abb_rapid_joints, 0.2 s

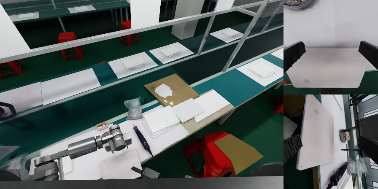R joints 88 -81 -133 -76 -6 12 -60, 223 11 110, 46 76 -47, 54 18 82, 96. L joints 62 95 -32 -58 -18 85 -86, 397 121 57, 0 0 -100, 31 -95 0, 96. Torso joints 252. Base. Camera 60 -2 1017, 66 -3 -75, -2 -100 2
T_ROB_R: MoveAbsJ [87.5,-81.1,-133.5,-75.9,-6.0,12.3,-60.1], vmax, fine, tool0;
T_ROB_R: g_MoveTo 96.0;
T_ROB_L: MoveAbsJ [62.3,94.8,-32.5,-57.9,-18.5,85.1,-86.3], vmax, fine, tool0;
T_ROB_L: g_MoveTo 95.7;
Set_torso [252.0];
Set_base [0.0,0.0,0.0];

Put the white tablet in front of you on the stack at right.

T_ROB_R: MoveAbsJ [87.7,-81.4,-133.3,-73.8,-6.5,10.5,-60.0], vmax, fine, tool0;
T_ROB_L: MoveAbsJ [62.7,93.6,-32.9,-59.7,-18.5,85.7,-86.0], vmax, fine, tool0;
Set_base [-0.1,-0.1,0.0];
